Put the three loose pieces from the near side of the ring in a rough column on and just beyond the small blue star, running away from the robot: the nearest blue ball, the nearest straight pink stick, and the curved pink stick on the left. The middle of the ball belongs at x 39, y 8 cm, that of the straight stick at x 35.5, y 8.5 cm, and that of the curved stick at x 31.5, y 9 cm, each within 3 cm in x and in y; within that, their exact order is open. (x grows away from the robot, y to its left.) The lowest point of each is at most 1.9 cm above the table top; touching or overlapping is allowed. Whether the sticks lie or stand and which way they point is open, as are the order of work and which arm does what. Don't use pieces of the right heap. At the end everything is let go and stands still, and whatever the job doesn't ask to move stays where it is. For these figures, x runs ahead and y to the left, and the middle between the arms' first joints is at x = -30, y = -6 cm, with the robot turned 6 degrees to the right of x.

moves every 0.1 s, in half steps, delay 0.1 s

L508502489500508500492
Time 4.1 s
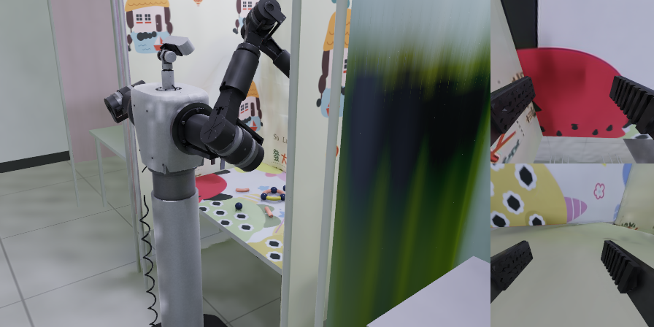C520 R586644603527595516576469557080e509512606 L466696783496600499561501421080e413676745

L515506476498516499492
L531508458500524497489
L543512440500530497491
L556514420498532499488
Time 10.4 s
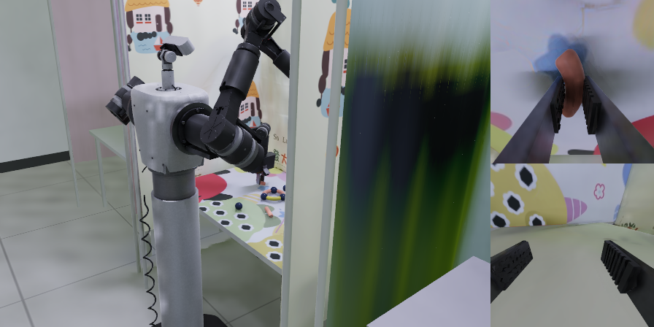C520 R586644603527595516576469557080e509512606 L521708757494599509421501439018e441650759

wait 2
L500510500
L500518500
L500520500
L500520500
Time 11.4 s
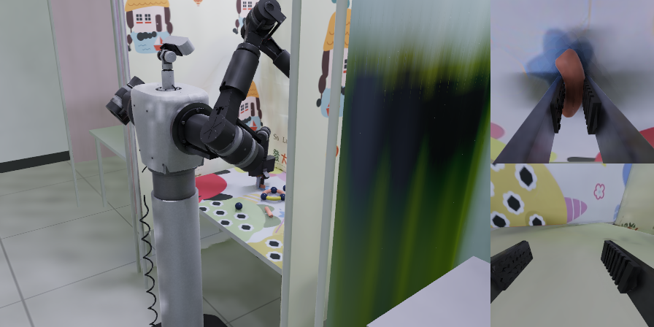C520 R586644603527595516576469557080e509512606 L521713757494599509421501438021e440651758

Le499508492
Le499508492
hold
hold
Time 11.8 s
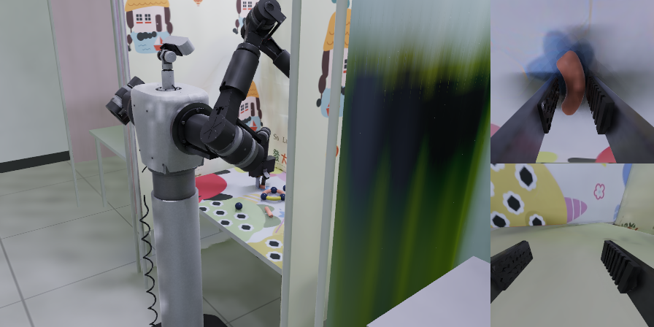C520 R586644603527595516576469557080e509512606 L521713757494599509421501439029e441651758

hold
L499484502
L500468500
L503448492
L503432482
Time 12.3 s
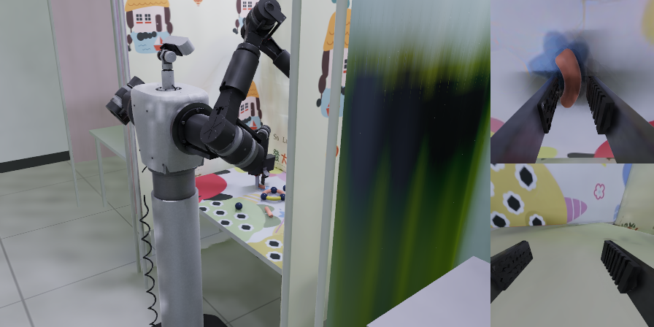C520 R586644603527595516576469557080e509512606 L520709757493599509421500439029e441651757

L507446443500506497500
L511466404498510496500
L511486387497516498508
L510498384496520499508
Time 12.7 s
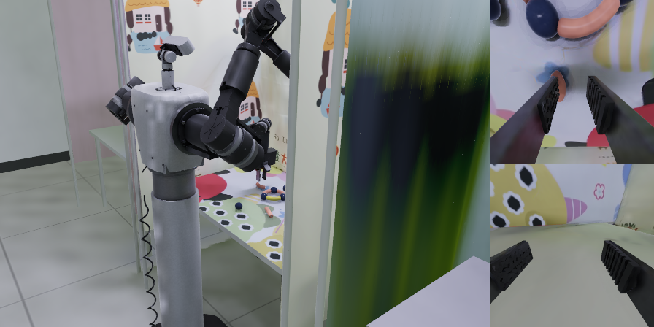C520 R586644603527595516576469557080e509512606 L522699743495600508418501442032e444650754

L509500383494518498509
L509498383495518496507
L507500381497520498509
L507500381496520499507
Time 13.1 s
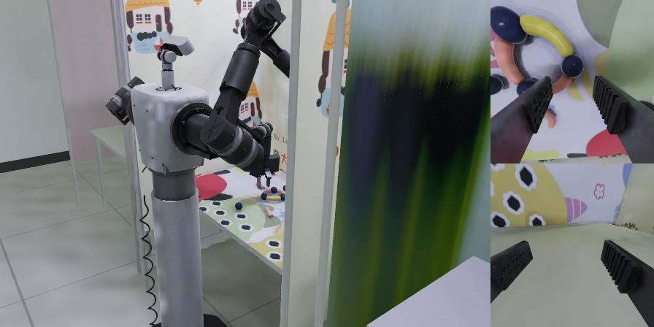C520 R586644603527595516576469557080e509512606 L523699719498600506411501455046e449652742

L509502383494518498500e517512426
L509502383495518496500e515512422
L504508396494520498500
L504512416496520499500
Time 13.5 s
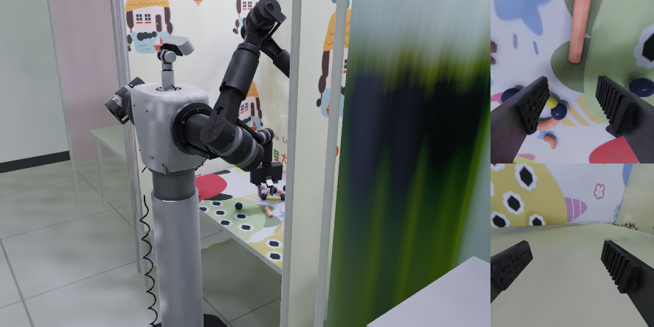C520 R586644603527595516576469557080e509512606 L525699692500600502405501470050e453654728

L504510444498514499500
L501506464498512499500
L502502484498506499500
L501500496e497506488
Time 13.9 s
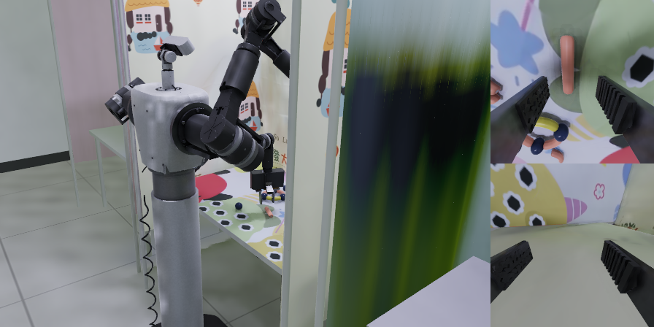C520 R586644603527595516576469557080e509512606 L525701684501600501403501478050e454654723

Le497506490
hold
hold
hold
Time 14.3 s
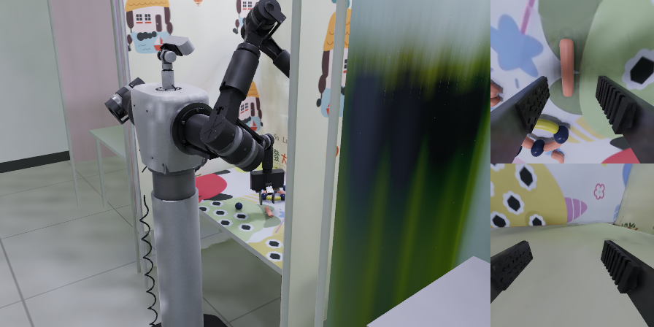C520 R586644603527595516576469557080e509512606 L525702684501600501403501478050e453655722

L507512497
L511526495
L510540497
L508548496
L501540498500500503493
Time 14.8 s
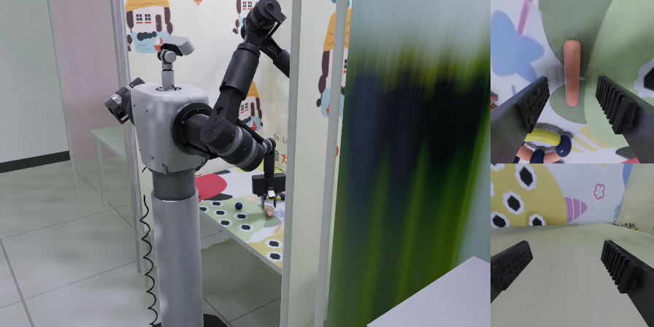C520 R586644603527595516576469557080e509512606 L528708683501600501403502477050e453655721

L497528500500500503493e490514480
L500518500500500500494e490514480
L499512494
L498506499500500500466
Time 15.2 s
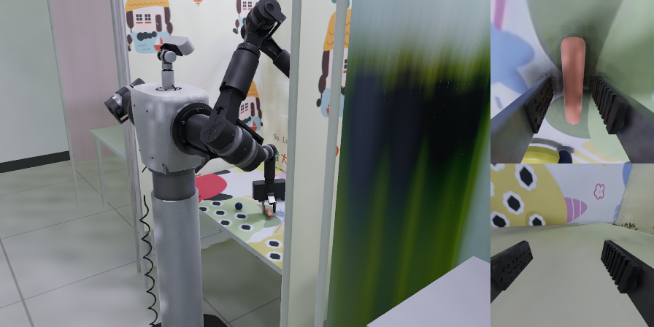C520 R586644603527595516576469557080e509512606 L528713683501600501402501478042e452657718

L500502500500500500467
L500500500500500500484
L500500500500500500492
L500500500500500500492
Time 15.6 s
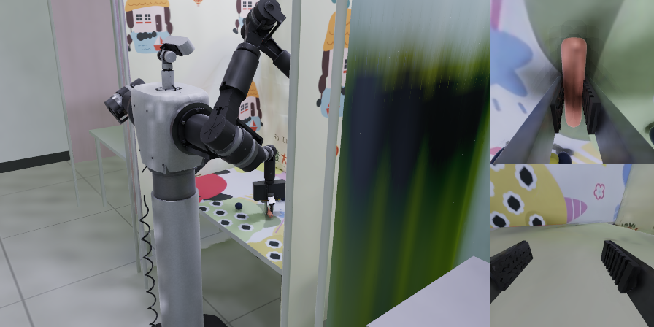C520 R586644603527595516576469557080e509512606 L528714683501600501403501478017e452658718

L499500502500500500492
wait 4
L500486500
L500472500
L503448507500496500490
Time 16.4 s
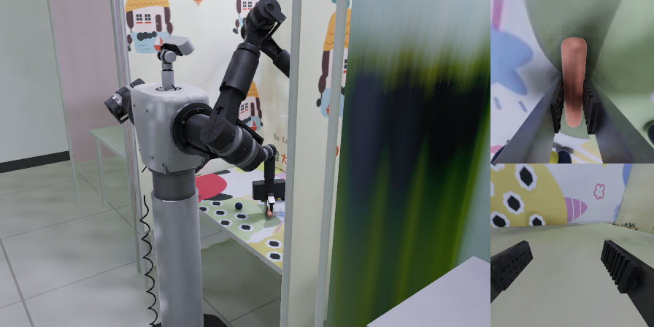C520 R586644603527595516576469557080e509512606 L527712683501600501402501478017e452657718

L504430515500492500490
L506442556498490499490
L508460595498488499490
L505482615501486498490
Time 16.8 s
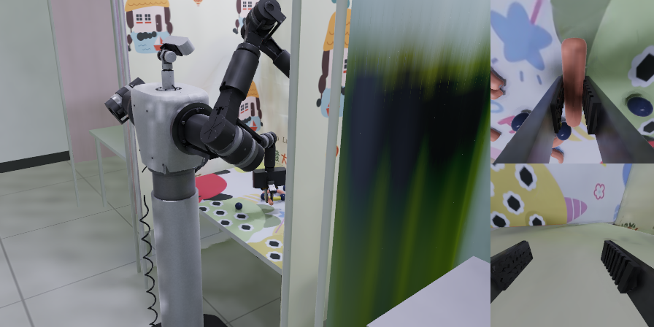C520 R586644603527595516576469557080e509512606 L528700693500600500404500471017e453655724

L506496621501484498490
L503500621500484500490
L503500621502486501490e487480579
L505500622502486501490e488474581
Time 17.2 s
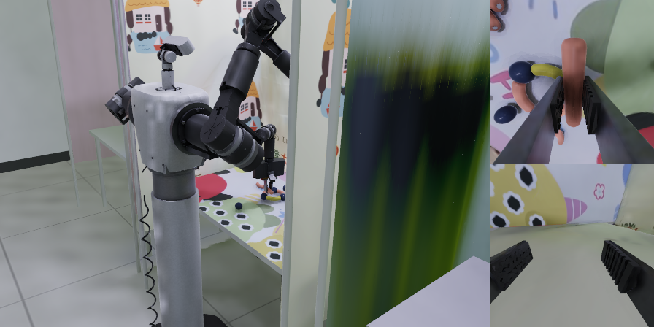C520 R586644603527595516576469557080e509512606 L529699717500600500408500461017e450653737

L504498627503484500490
L504498624501484498490
L503498621500486500490
L503502621502484501490
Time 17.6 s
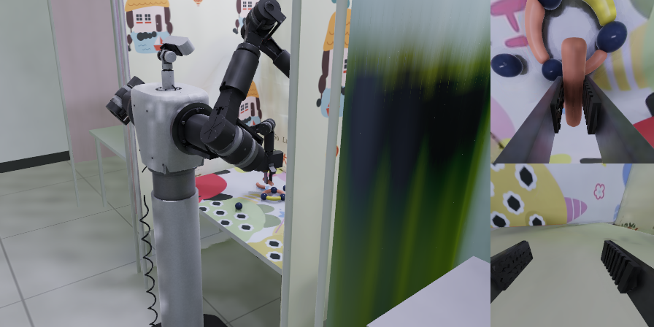C520 R586644603527595516576469557080e509512606 L530699739500600500412500453017e448649749

L502506620502484501490e493464554
L500524592502486501490e491476540
L501538570502486501490
L499538536500488500490
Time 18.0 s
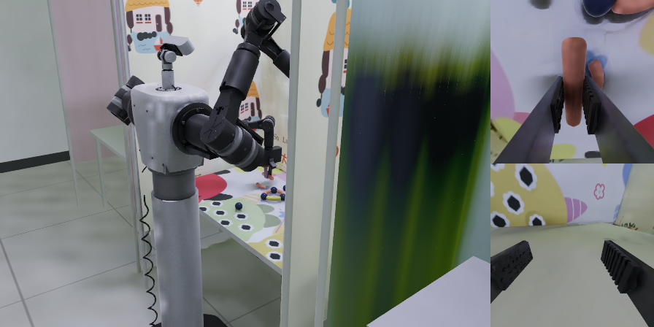C520 R586644603527595516576469557080e509512606 L531705762500600501418500442017e446644758

L496532512500490500490
L499518502
L498504499
hold
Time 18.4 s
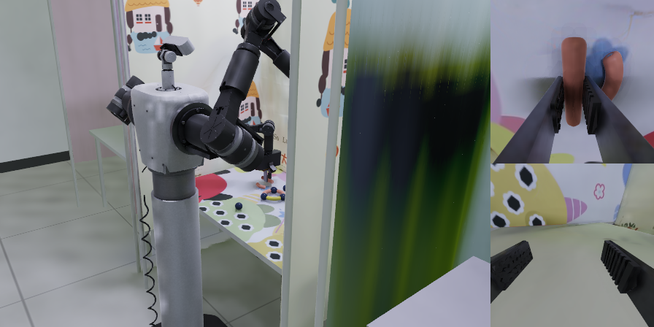C520 R586644603527595516576469557080e509512606 L531708764500600501421500439018e446644758

hold
L500510500
L500518500
L500520500
L500520500
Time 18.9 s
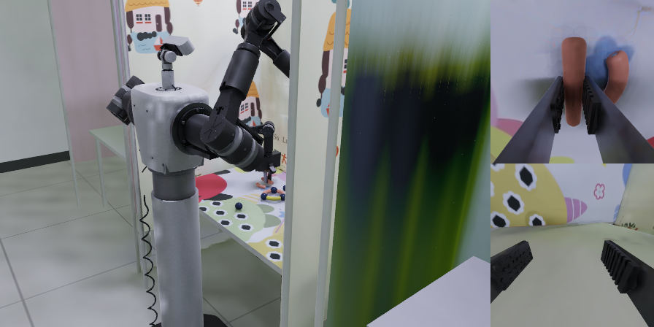C520 R586644603527595516576469557080e509512606 L531711765500600501421501439018e445645758

L498514499
L498508499
L500504500500500500514
L500502500500500500512
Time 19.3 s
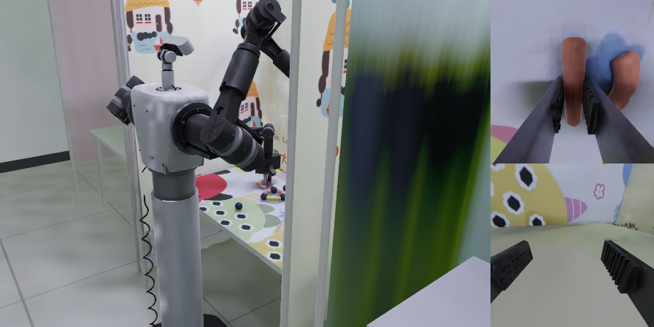C520 R586644603527595516576469557080e509512606 L531713765500600501421501438024e445645758

hold
hold
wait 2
L500484500
L500466500
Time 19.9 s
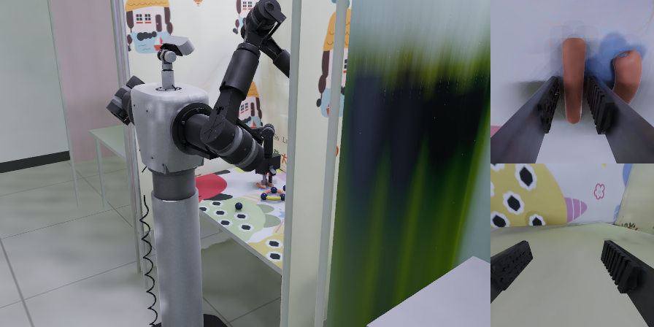C520 R586644603527595516576469557080e509512606 L530713764500600501421500439029e445645758

L497444490
L492428480
L472446443501492498500
L455470408501484498500
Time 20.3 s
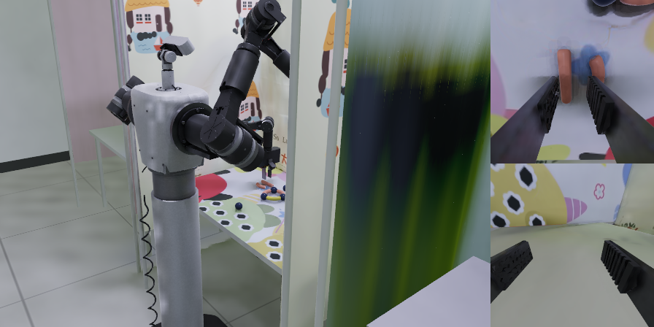C520 R586644603527595516576469557080e509512606 L528701760500600501422501437029e445646758

L443494392500478500513
L443502387498472499513
L443504384497472500514
L443504384497472500510
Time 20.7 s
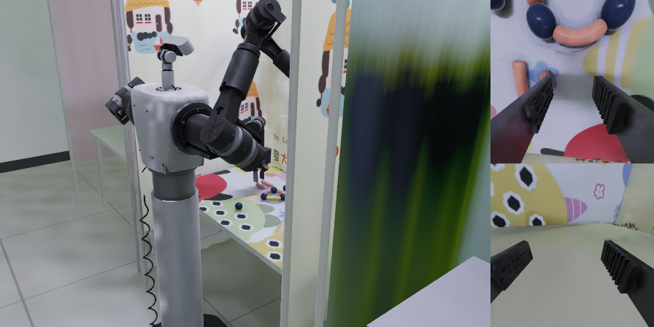C520 R586644603527595516576469557080e509512606 L515698736500600502439501421049e438659748

L443504384498472499514e475552440
L441504383498472499511e476546438
L442504386498472499506
L442506386497472500500
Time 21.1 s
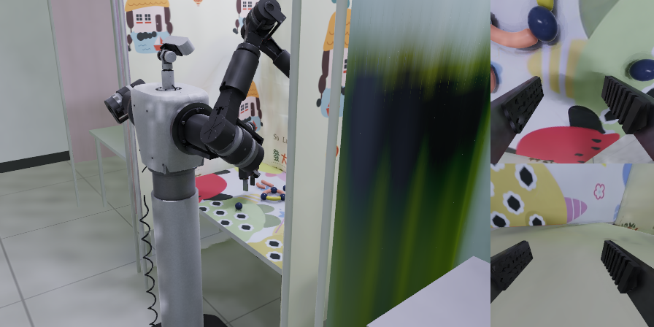C520 R586644603527595516576469557080e509512606 L505698716500600502457502410064e434669736

L450510399497472500500
L460510416497472500500
L471508442497476500500
L482506460497482500500
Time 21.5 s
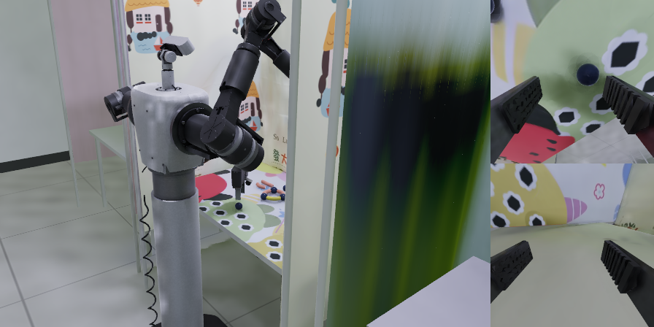C520 R586644603527595516576469557080e509512606 L495700697500600502478502402065e429676721

L491504481500492500500
L497500493
hold
hold
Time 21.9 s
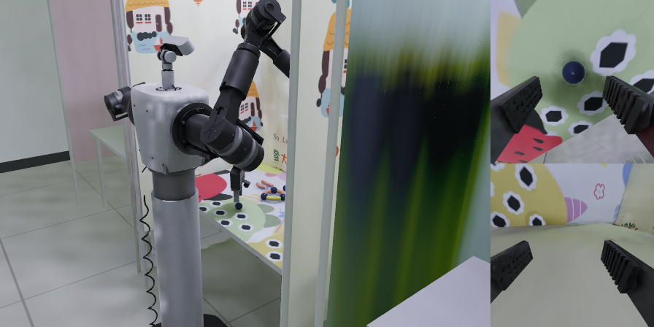C520 R586644603527595516576469557080e509512606 L494701694500600502483502401065e427678717

hold
L503514500
L505530496
L502542497499500502496
L501550498
L500540500500500500494
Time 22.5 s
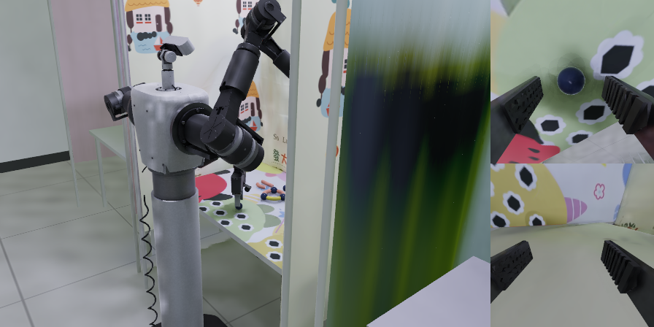C520 R586644603527595516576469557080e509512606 L495708692500600501484501401062e425679717

L496528502502500501495
L498518503502500501495
L499512502
L500506500500500500467
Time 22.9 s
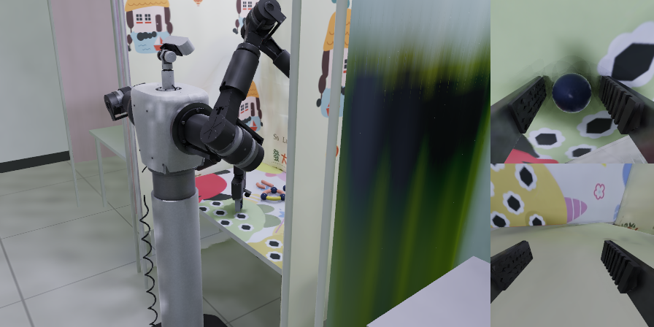C520 R586644603527595516576469557080e509512606 L495712693500600501484501401056e423680718

L500502500500500500468
L500500500500500500484
L500500500500500500490
L499500502500500500490
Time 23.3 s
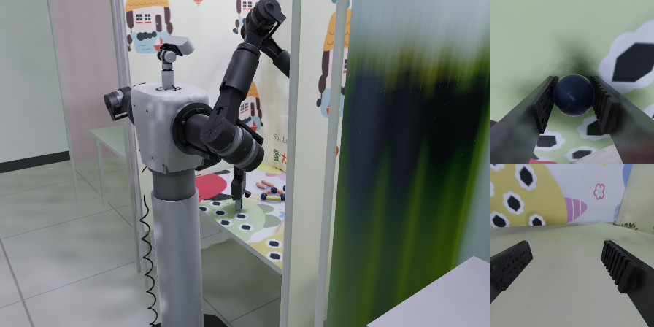C520 R586644603527595516576469557080e509512606 L495713693500600501484501401035e423680718

L500500500500500500490
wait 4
L500484500
L500470500
L506446509500494500490
L513428517498490499490
L538442553498486499490
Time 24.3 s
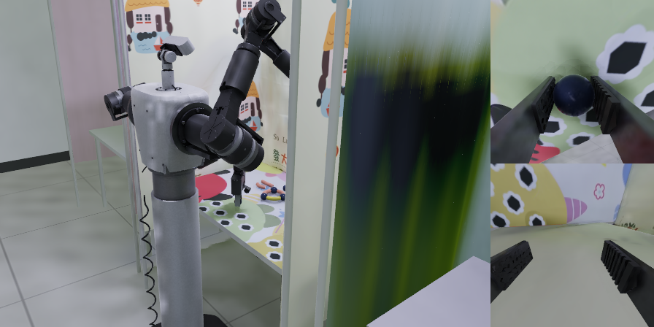C520 R586644603527595516576469557080e509512606 L495703695499600501487501401035e427677719

L557462588501480498490
L562480605501480498490
L563494607500480500490e533458584
L562496612500478500490e531452590
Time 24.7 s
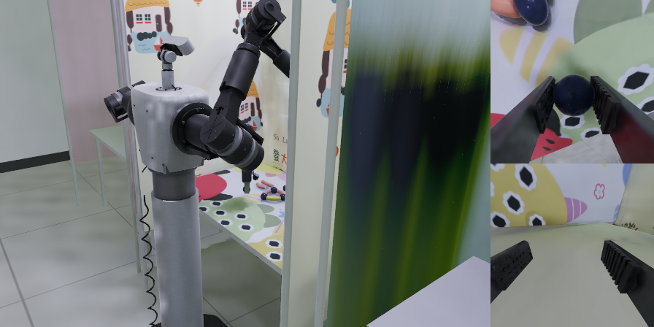C520 R586644603527595516576469557080e509512606 L507699713499600500501500400035e435670726

L561494616503480500490
L561496613503480500490
L561496611502480501490
L561496611502478501490e535434565
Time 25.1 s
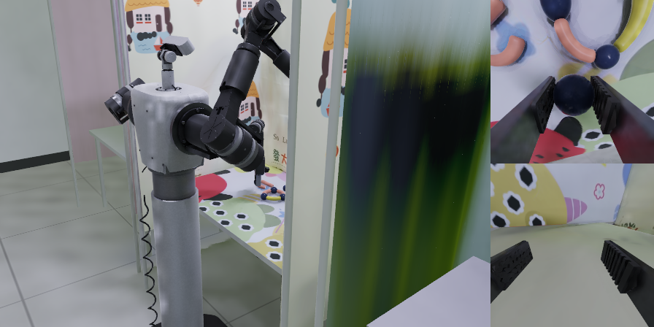C520 R586644603527595516576469557080e509512606 L520699737499600501516501401035e442660740

L562494609501480498490e535426565
L561496616503480500490
L561496613502480501490
L549506590502480501490
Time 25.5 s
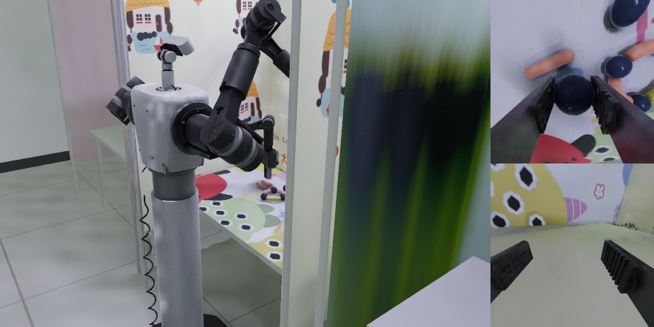C520 R586644603527595516576469557080e509512606 L532700757499600501529501404035e448648749

L537518571502478501490
L523520539500484500490
L505524516499488502490e507478510
L503514502500494500490e500490510
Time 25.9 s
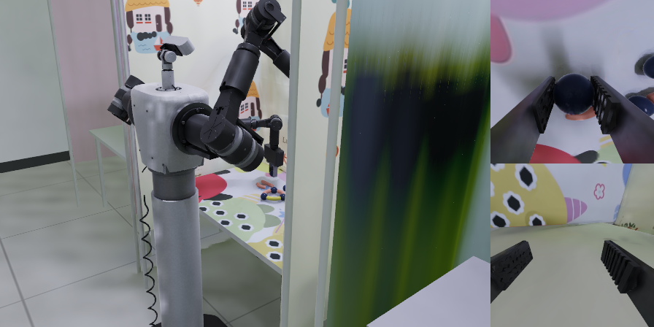C520 R586644603527595516576469557080e509512606 L539704769499600500542500409035e455636752

L499502504
hold
hold
hold
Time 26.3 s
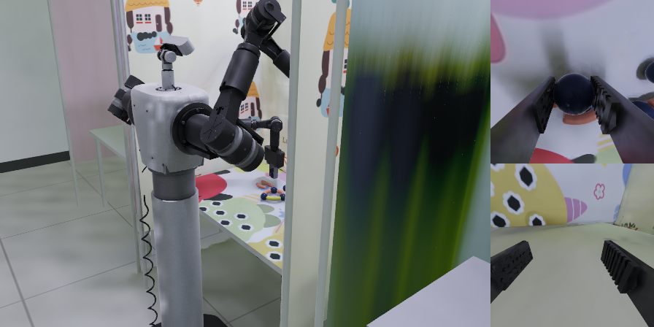C520 R586644603527595516576469557080e509512606 L539705770499600501543501410035e455635753

hold
L500512500
L500526500
L498528499
L498526499
L500520500
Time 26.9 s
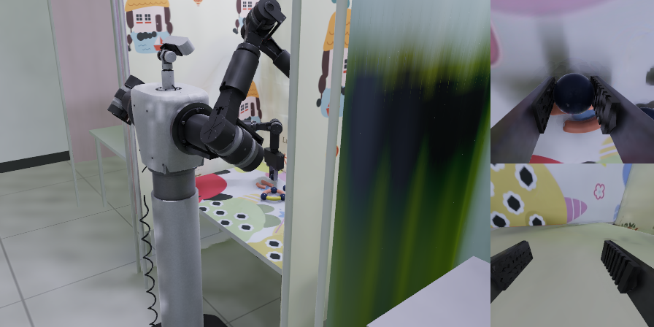C520 R586644603527595516576469557080e509512606 L539709771499600501544501410035e455636753

L498514499e499494509
L498508499e499492512
L498504503
L500502503500500500515
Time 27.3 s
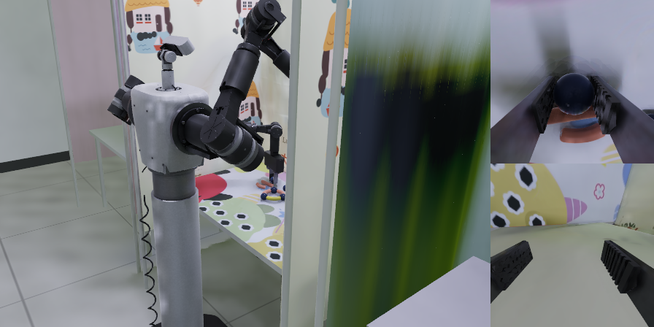C520 R586644603527595516576469557080e509512606 L539712770499600501543501410035e455635753

L500502500500498500515
L500500500500500500506
hold
hold
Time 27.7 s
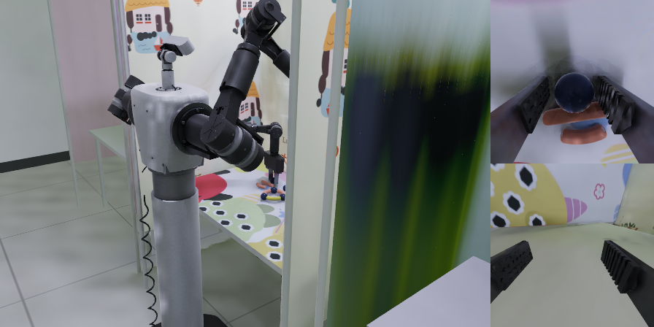C520 R586644603527595516576469557080e509512606 L539712770499600501543501410049e455635753

hold
L500484500
L500468500
L500446503
L498428503
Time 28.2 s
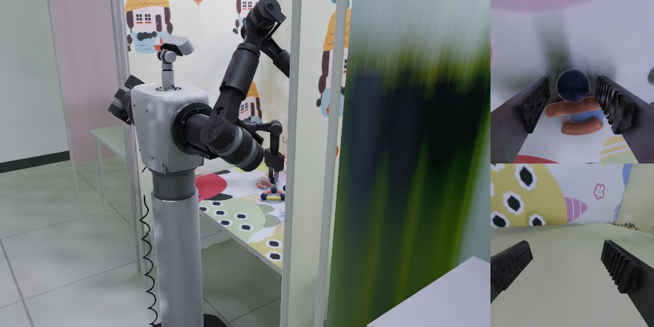C520 R586644603527595516576469557080e509512606 L539706770499600501543501410049e454635755

L485426511501500498514
L471434516500500500514
L475456514500500500513
L479476512501498498509e480504528
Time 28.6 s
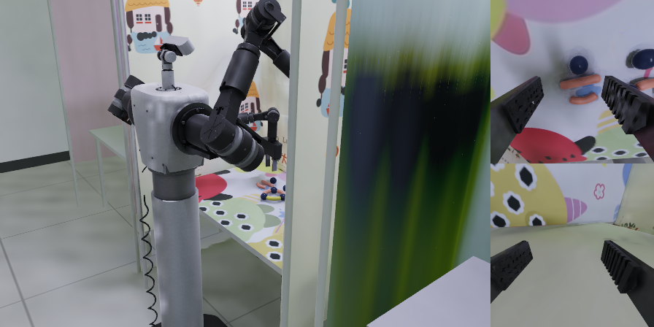C520 R586644603527595516576469557080e509512606 L534692772499600501543502410069e451634760

L489490505e486502519
L494500505
hold
hold
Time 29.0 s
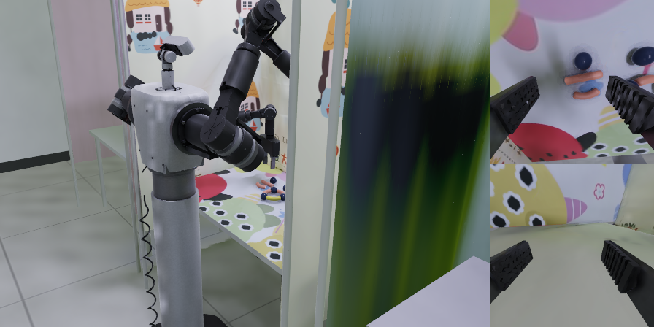C520 R586644603527595516576469557080e509512606 L533691773500600501544501410071e449635762

hold
hold
hold
hold
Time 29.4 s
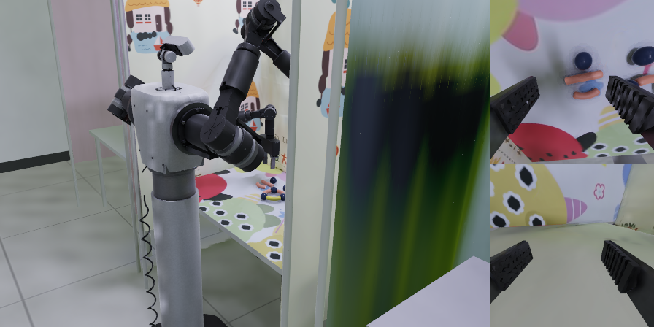C520 R586644603527595516576469557080e509512606 L533691773500600501544501410071e449635762

hold
hold
hold
hold
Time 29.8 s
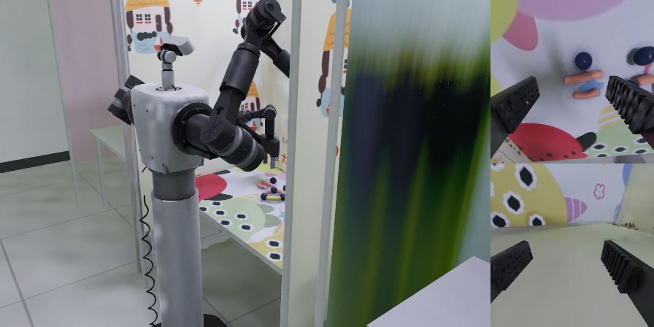C520 R586644603527595516576469557080e509512606 L533691773500600501544501410071e449635762

hold
hold
hold
hold
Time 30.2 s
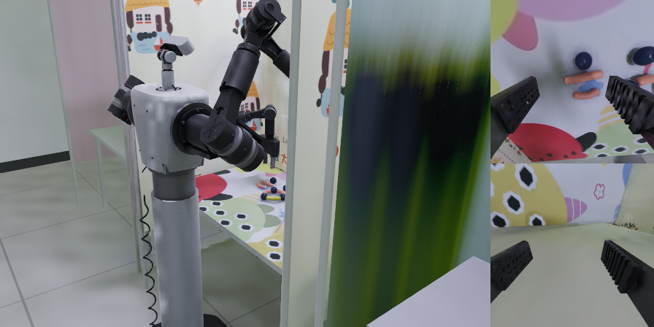C520 R586644603527595516576469557080e509512606 L533691773500600501544501410071e449635762

done
